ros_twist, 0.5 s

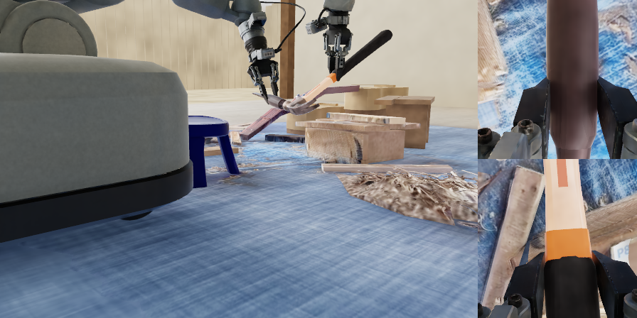R 551 -133 239, 5 5 -100, 44 90 7, 31. L 528 69 171, -6 -44 -90, -89 43 -15, 26. Camera -425 -827 245, 66 72 -19, 74 -68 0

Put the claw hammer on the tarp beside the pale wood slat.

right_twist: {linear: {x: -0.076, y: 0.005, z: -0.019}, angular: {x: 0.21, y: 0.10, z: -0.49}}
right_gripper: {position: 0.000}
left_twist: {linear: {x: 0.023, y: 0.086, z: 0.006}, angular: {x: -0.07, y: 0.03, z: 0.65}}
left_gripper: {position: 0.000}
